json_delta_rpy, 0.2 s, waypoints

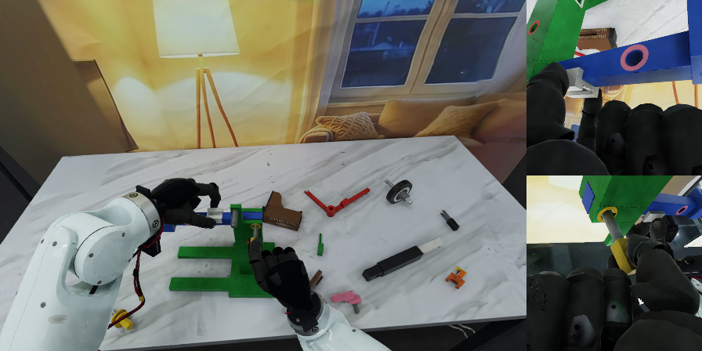R 375 11 222, 55 83 8, -3 12 -99, 13, tips 20 -134 198, 28 -140 193, -1 -111 118, 8 -116 107, 22 -114 97. L 450 98 233, -2 -69 -72, 100 -2 -1, 26, tips -13 137 198, -3 162 190, -10 125 107, -2 127 93, 8 125 80. Camera 77 -4 704, 72 -1 -70, -4 -100 -2

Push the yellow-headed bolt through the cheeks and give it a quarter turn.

{"right": {"position": {"x": 14.0, "y": -0.5, "z": 0.0}, "rotation": {"roll": 0.1, "pitch": 0.2, "yaw": 0.0}, "grip": 0.00, "thumb": {"thumb_x": -0.5, "thumb_y": 0.4, "thumb_z": 0.4}, "index": {"index_x": -0.1, "index_y": -0.5, "index_z": 0.4}}, "left": {"position": {"x": 0.2, "y": 0.0, "z": 0.8}, "rotation": {"roll": 0.0, "pitch": 0.1, "yaw": 0.0}, "grip": 0.00, "thumb": {"thumb_x": -1.5, "thumb_y": 0.2, "thumb_z": 0.1}, "index": {"index_x": -0.9, "index_y": 1.6, "index_z": 1.0}}}
